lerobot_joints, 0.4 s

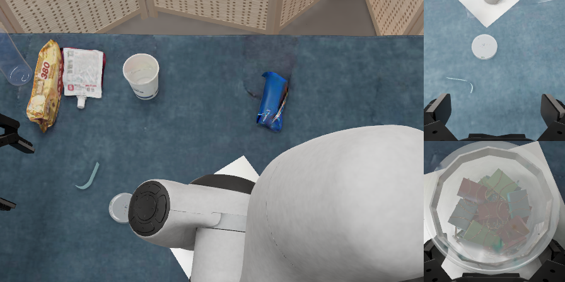R joints 28 8 19 -155 -40 142 111, 257 -35 34, 12 -39 -91, -95 -31 1, 82. L joints 2 -31 26 -160 -9 118 81, 289 319 205, -5 -42 -91, -99 12 0, 85. Camera 71 7 896, 39 2 -92, 5 -100 0
{"right_j1.pos": 28.1, "right_j2.pos": 7.9, "right_j3.pos": 19.1, "right_j4.pos": -154.8, "right_j5.pos": -40.3, "right_j6.pos": 142.1, "right_j7.pos": 110.8, "right_grip.pos": 97, "left_j1.pos": 2.1, "left_j2.pos": -31.3, "left_j3.pos": 26.0, "left_j4.pos": -160.2, "left_j5.pos": -9.2, "left_j6.pos": 118.1, "left_j7.pos": 80.6, "left_grip.pos": 100}

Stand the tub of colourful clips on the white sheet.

{"right_j1.pos": 28.4, "right_j2.pos": 8.1, "right_j3.pos": 18.8, "right_j4.pos": -154.8, "right_j5.pos": -40.8, "right_j6.pos": 142.1, "right_j7.pos": 111.3, "right_grip.pos": 73, "left_j1.pos": 2.1, "left_j2.pos": -31.3, "left_j3.pos": 26.0, "left_j4.pos": -160.2, "left_j5.pos": -9.2, "left_j6.pos": 118.1, "left_j7.pos": 80.6, "left_grip.pos": 99}
